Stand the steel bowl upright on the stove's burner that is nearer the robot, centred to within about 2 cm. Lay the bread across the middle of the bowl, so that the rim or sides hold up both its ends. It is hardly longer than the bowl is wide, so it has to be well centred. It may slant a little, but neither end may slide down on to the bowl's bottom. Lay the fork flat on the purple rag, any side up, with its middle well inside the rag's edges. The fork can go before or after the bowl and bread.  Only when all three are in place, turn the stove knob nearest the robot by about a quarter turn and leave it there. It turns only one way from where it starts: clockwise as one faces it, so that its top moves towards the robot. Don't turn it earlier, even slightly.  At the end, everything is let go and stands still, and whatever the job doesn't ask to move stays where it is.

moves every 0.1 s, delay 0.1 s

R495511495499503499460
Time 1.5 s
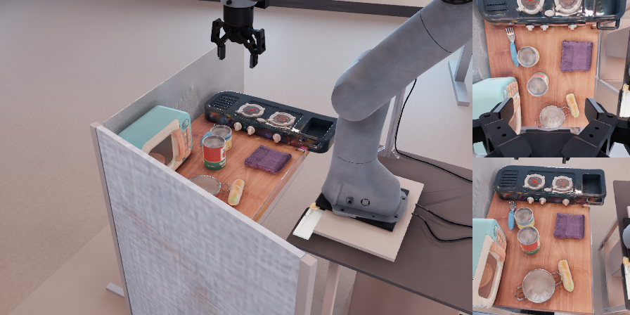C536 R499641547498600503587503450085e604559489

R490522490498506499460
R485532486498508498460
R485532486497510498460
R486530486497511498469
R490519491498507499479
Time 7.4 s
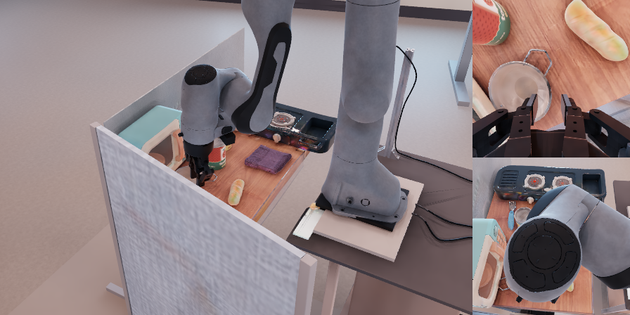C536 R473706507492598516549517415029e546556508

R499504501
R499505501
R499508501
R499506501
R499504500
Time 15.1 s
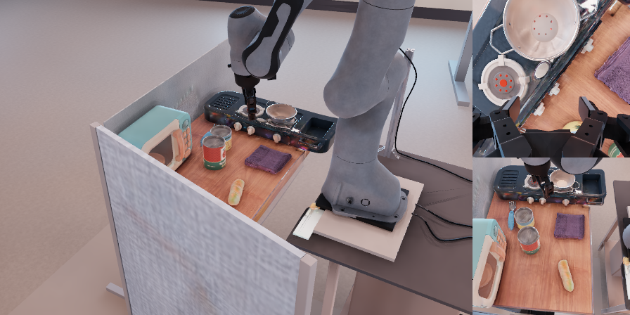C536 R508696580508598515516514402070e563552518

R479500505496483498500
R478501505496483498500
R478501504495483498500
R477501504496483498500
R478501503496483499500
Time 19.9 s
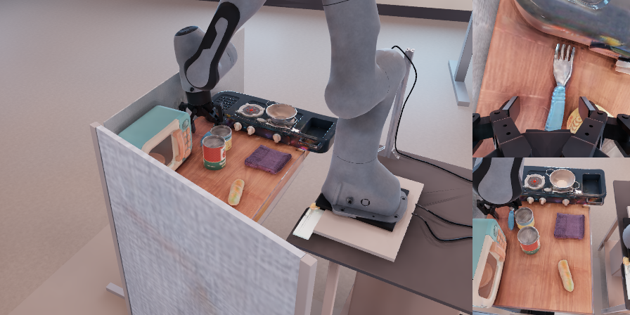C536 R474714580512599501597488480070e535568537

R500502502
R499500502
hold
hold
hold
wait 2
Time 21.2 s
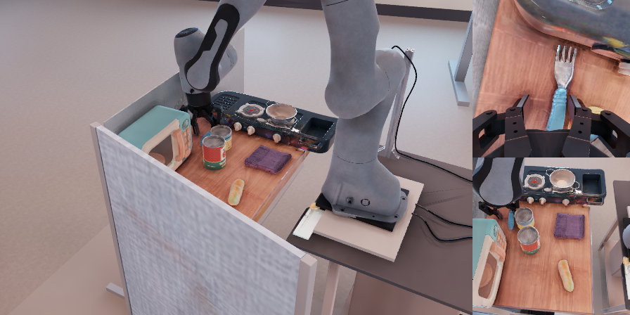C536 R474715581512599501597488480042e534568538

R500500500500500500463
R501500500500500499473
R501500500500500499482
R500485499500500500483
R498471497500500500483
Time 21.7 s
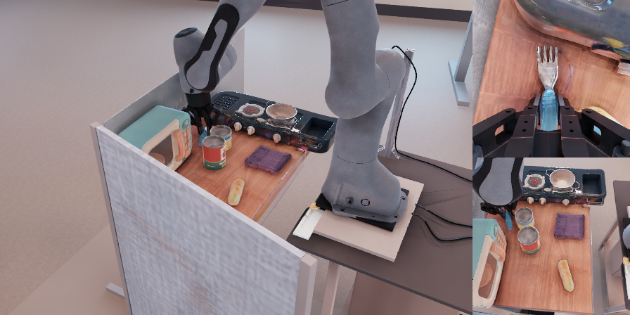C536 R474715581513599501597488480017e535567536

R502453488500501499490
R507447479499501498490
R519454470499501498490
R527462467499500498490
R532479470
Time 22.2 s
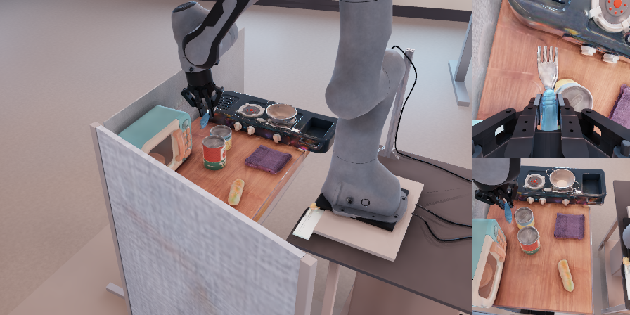C536 R479693573515599501597485479017e547558525

R530489475499500499490
R529496479
R518497487
R520499487500501500490
R525505486499501499490
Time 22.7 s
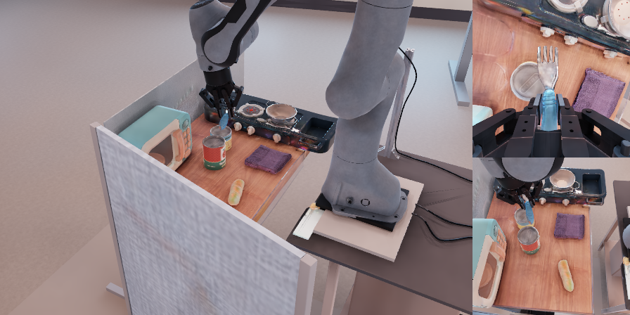C536 R492688562517599500596483479017e560552514

R533508482
R521504490500500500490
R519507491
R522513490500500499490
R531518487500500499490
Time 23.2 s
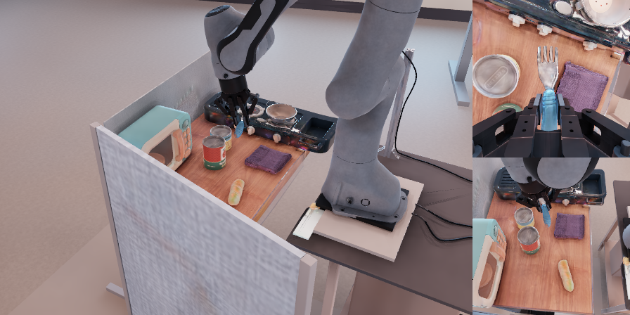C536 R504692556519598499596481478017e565551510

R521510492
R516511493500500499490
R516516491
R520521488
R515517491501501500490
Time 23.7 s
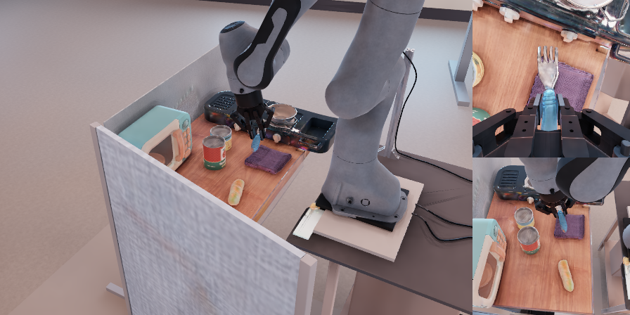C536 R516701550522598498595478478017e566551509

R507508497
R503508497
R503509496
R505510494
R503508496
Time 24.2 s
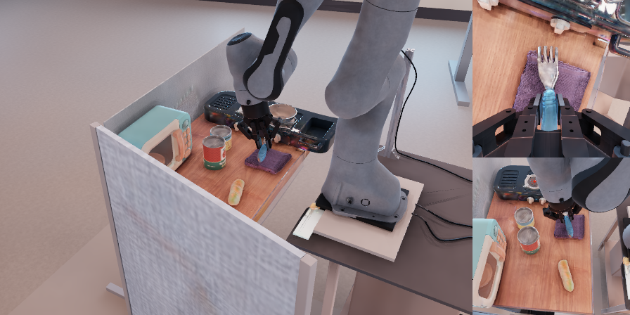C536 R520706547522597499595478477017e564552512

R502506497
R502506497
R502506497
R502506497
R501505498
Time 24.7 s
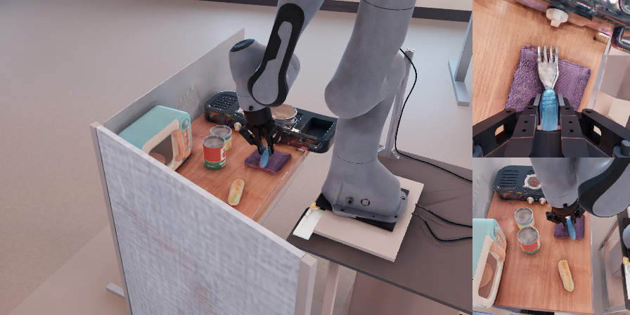C536 R521709545522598499595478477017e561552513

R501502500
hold
hold
hold
hold
R500499500500500500534
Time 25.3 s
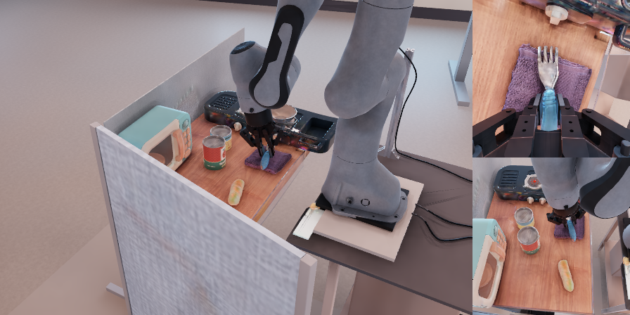C536 R521710545522598499595478477017e560552514

R500499500500500499534
R500499500500500499533
R499498500500500500523
R495491494500500500514
R492484487499500500505
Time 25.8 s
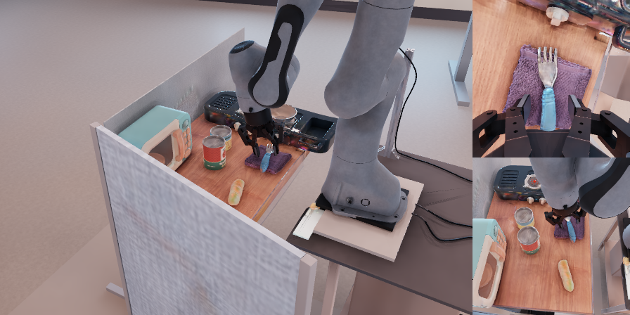C536 R521710545522597499595478477048e561552513

R485483476
R482489469498500501500
R482494467498500502500
R481496468496500504500
R481496469495499505500
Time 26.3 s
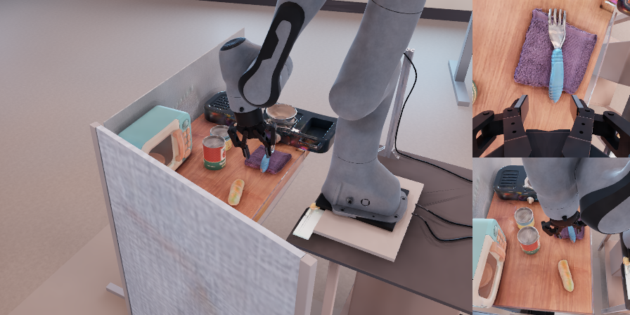C536 R513704533520598497595480478051e566551506

R482499466494499506500
R488500479497500504500
R488501479497500504500
R487502478496500504500
R484502472495499505500
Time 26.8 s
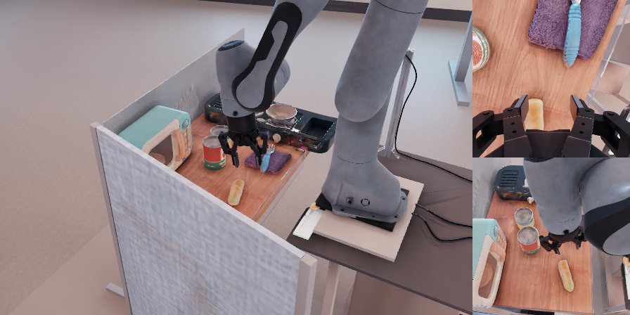C536 R506703520512599491597486480051e567551504

R488502478496499503500
R492501489
R494503491
R494504490
R494505489
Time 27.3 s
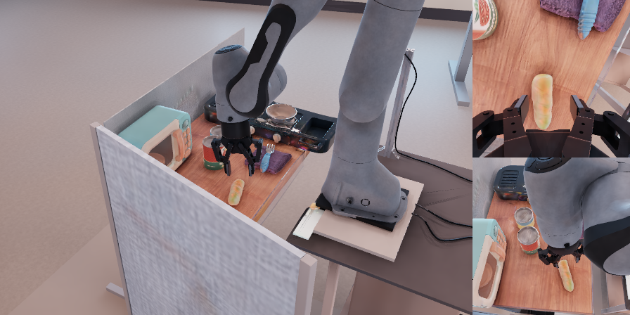C536 R501704512508599487598489482051e565551504

R495503491
R496503493
R496503492
R495503492
R496503492
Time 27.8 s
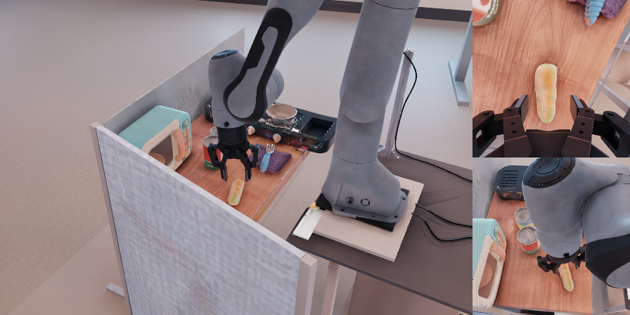C536 R499705508508599487598489482051e562552504

R497502495
R499502497
hold
hold
hold
R500507500
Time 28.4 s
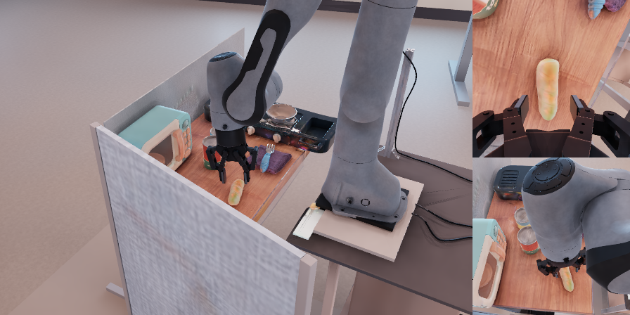C536 R498706507508599487598489482051e559552505

R500513500
R500516501
R499509500
R499505500
R500504499
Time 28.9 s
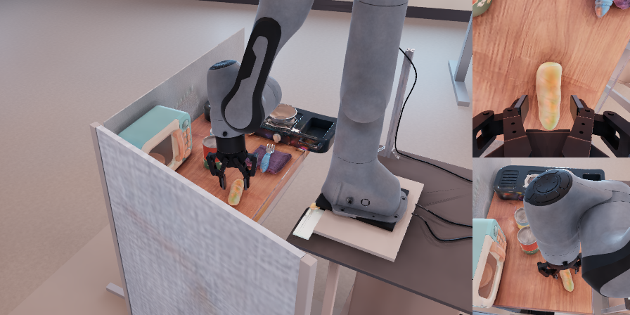C536 R498711507509599486598489482051e553554506

R501508499
R501508499
R500505499
R500504499
R500504498
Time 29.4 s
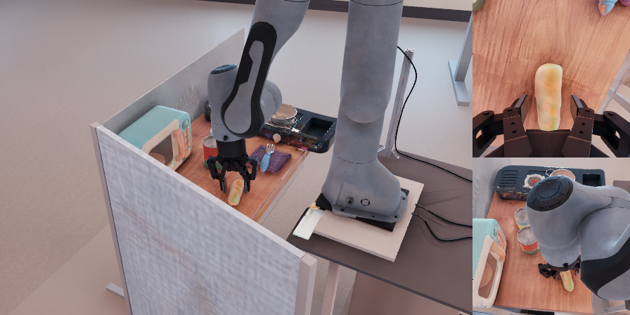C536 R498714507509599486598489481051e549555507

R500504499
hold
hold
hold
hold
R501500500500500500460
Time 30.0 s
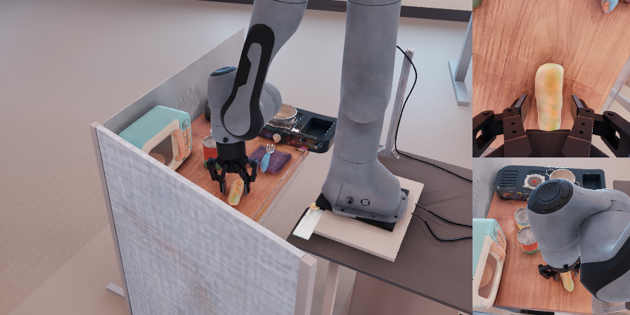C536 R498715506508599486598489482051e548555508

R501500500500500500460
R500500500500500500460
R500500500500500501463
R500501500500500500472
R500500500500500500473
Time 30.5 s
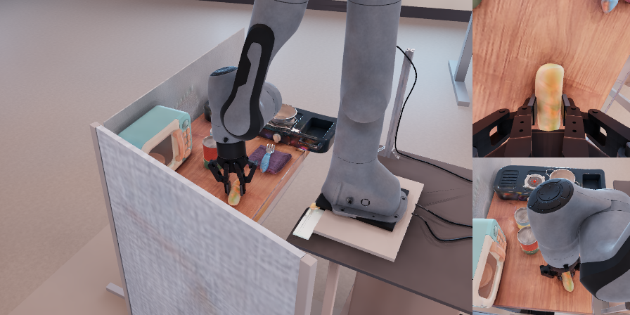C536 R498715506508599486598490482027e548555507

R504493509500500500473
R507487519500500500473
R511483530
R512484532
R512487532
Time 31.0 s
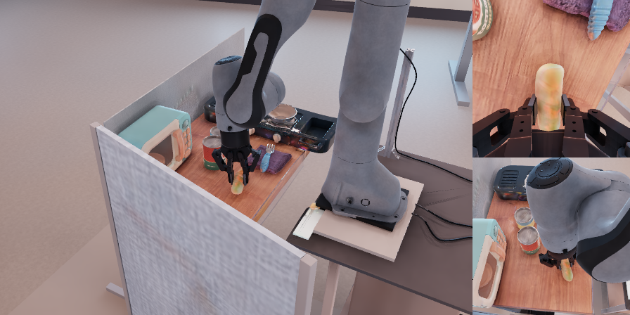C536 R501710514508599486598490481027e556553507

R513487532
R513486532
R513486532
R508491519
R508491519
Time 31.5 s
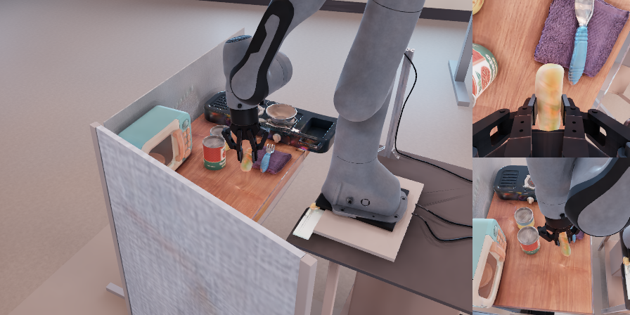C536 R507703530508599486598490481027e567551507

R509489523
R514484534
R509489521
R508492518
R510491522
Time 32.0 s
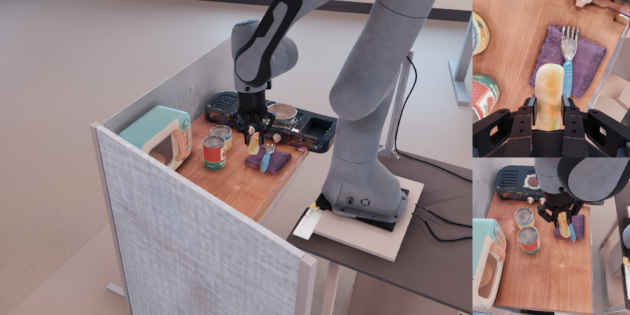C536 R512698541508599486598490481027e573551506

R515486534
R510489521
R508492518
R511493522
R517489535
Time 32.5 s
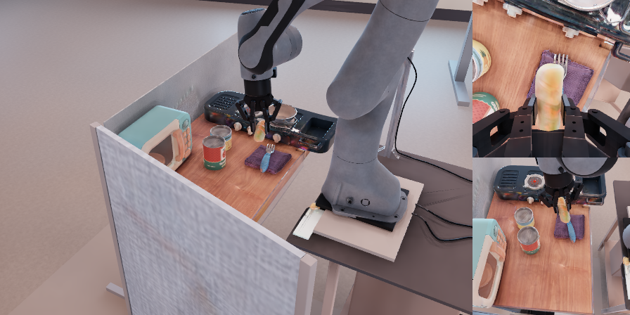C536 R517694553508599487598490482027e576551506

R511492522
R509495518
R511497522
R518495535
R512496523
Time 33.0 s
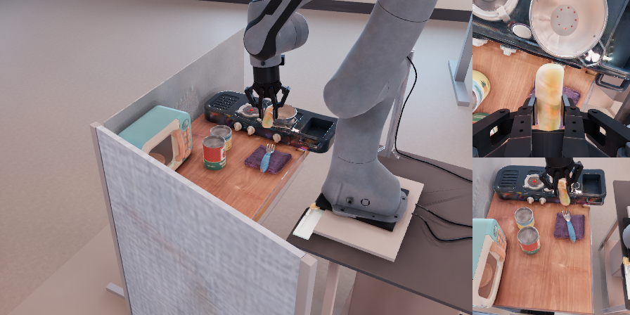C536 R524690566508599487598490481027e577551507

R508499519
R509500520
R513501528
R512500524
R504500511
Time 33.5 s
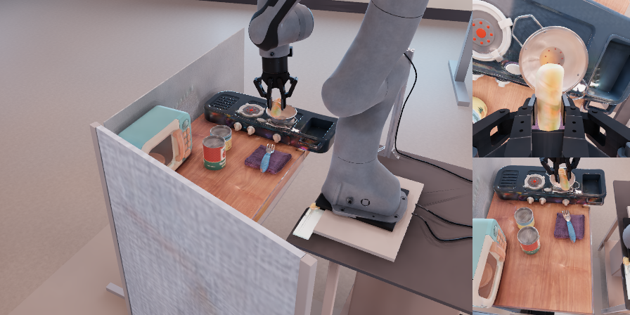C536 R530690578508599486598490481027e574551512

R504501509
R505503509
R506503511
R504502510
R502502508
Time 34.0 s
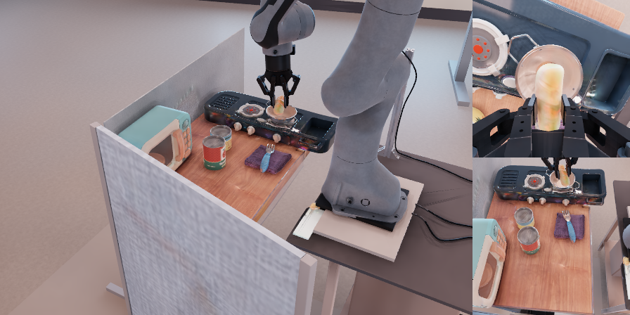C536 R532691583508599486598490481027e572551515

R503502507
R503503508
R503502508
R502501505
R500500502
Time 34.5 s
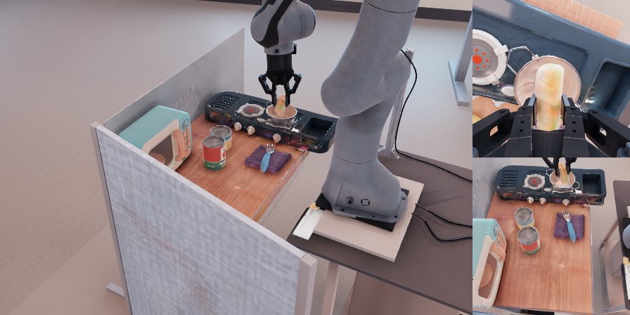C536 R534692586508599486598489481027e571552517

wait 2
R500504501
R500507501
R500510501
R500509501
R500507501
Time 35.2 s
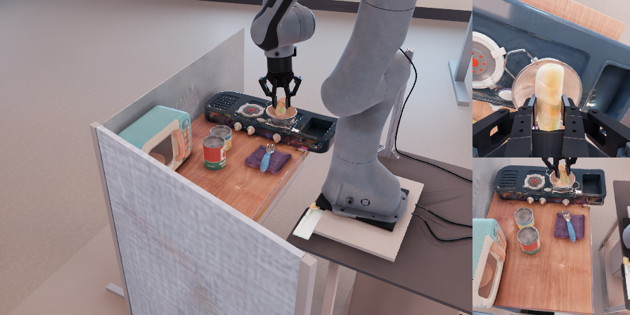C536 R534694587508599486598489482027e569552519

R500507500
R500506500
R499503500
hold
hold
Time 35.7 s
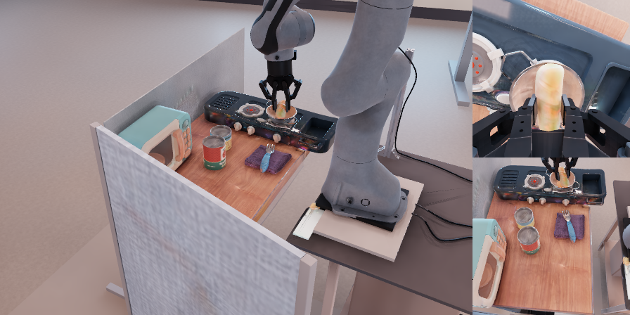C536 R534697587508599486598489482027e568552521

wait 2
R500500501500500500514
R500500501500500500513
R500499500500500500513
R500498500500500500506
R499488499
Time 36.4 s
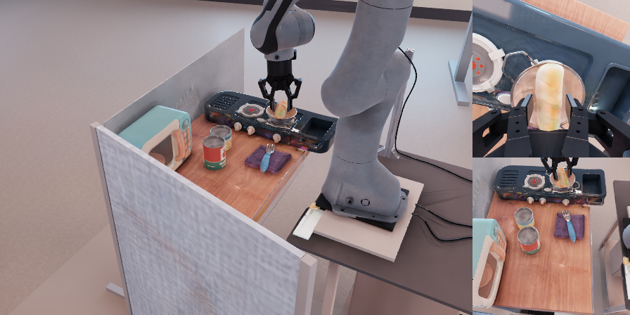C536 R534696587508599486598490482040e568552520

R498479498
R493476487501503499500
R488480476502505498500
R488488473502504498500
R486498475503507498500
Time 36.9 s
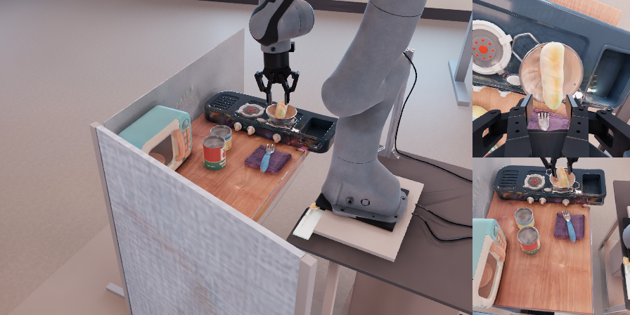C536 R530688581508599487597489477040e574551512

R485506477503511497500
R480511475504510497500
R483518481504509497500
R490523491504509498500
R493525495503508498500
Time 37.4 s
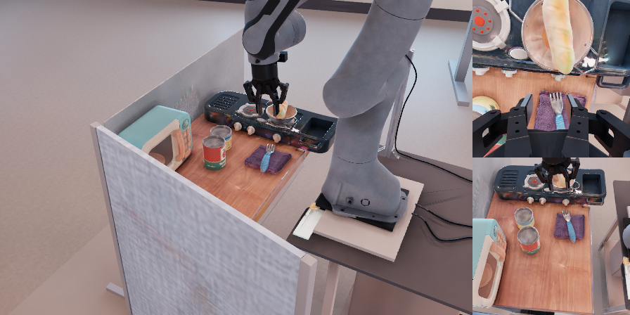C536 R522692569511599491591487461040e574551509

R493519496503506498500
R496508497502503499500
R499508501
R501510503500501500500
R501512503
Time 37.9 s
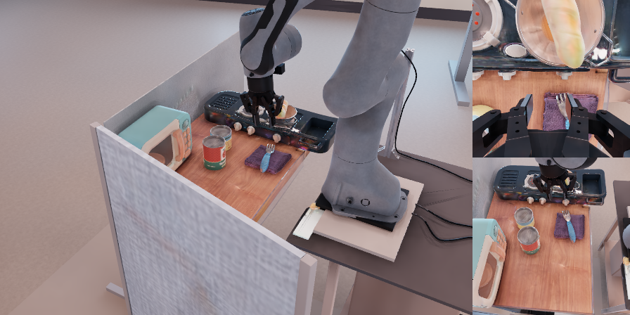C536 R520699568512599493588487454040e567551514

R500509503
R500506502
R501507502501501500500
R501509502
R501507502
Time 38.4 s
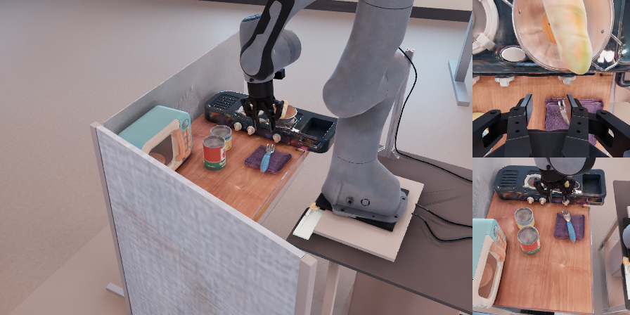C536 R520703568512599493587486453040e563552518

R500503501
hold
hold
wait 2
R501502502500500499460
R502503503500500499460
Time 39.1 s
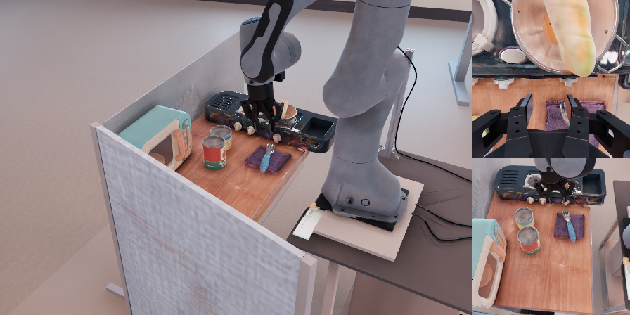C536 R520705569512599494587486453038e562553520

R503506502500500500464
R504507501500500500474
R505507499500500500484
R506506499500500500493
R507503497
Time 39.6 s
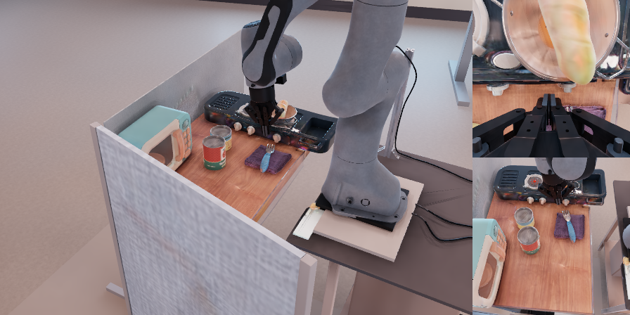C536 R522707569513599493587486452001e560553522

R508501496
R508500496
R507499497
R507500497
R507501496
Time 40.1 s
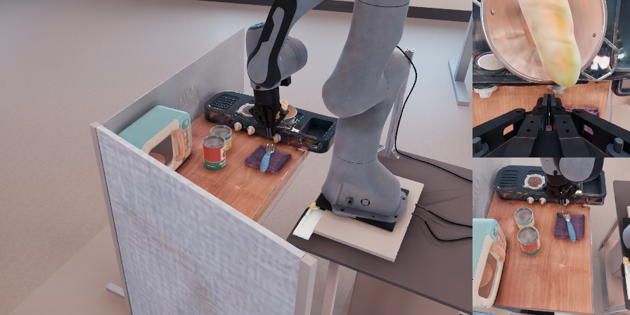C536 R525708567512599493587486452001e562553521

R507501496
R506501497
R505501498
R504501498
R503501499
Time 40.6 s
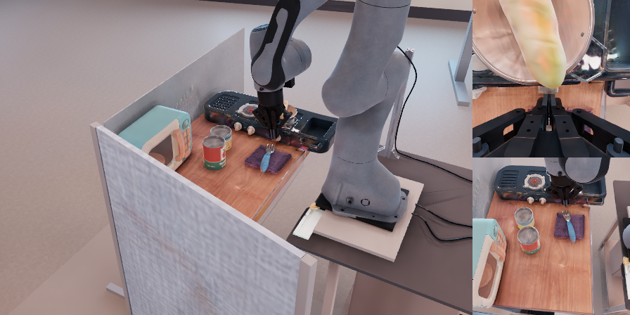C536 R528709566513599493587486452001e563553520

hold
hold
hold
R499491498500500500540
R498482496500500500540
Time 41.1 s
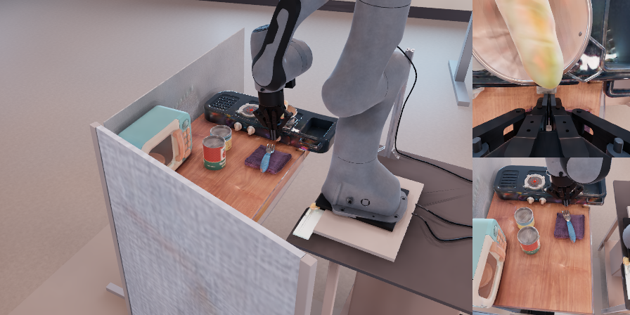C536 R528709566512599493587486452003e564553519

R491463492500500500540
R485452489500500500540
R479445487500500500540
R478445487499500500540
R487468491499500500540
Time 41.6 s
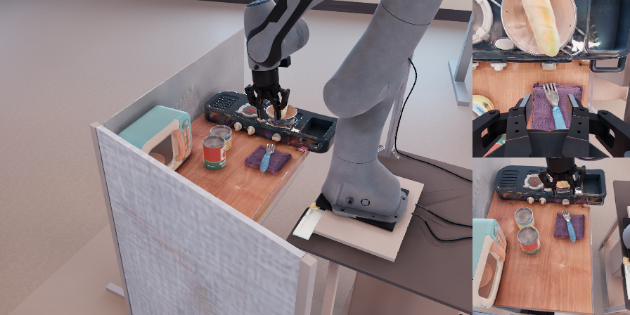C536 R522688562512599495587487453047e579551503

R496490496499500499534
R502506499499501499524
R499504500500500500515
R498499500500500501506
hold
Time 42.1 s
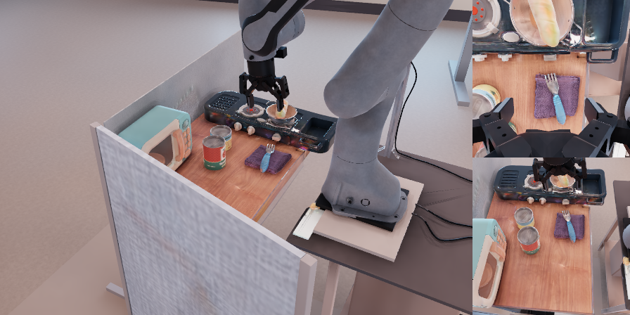C536 R520683561513599494587486453085e583552499

hold
hold
hold
hold
hold
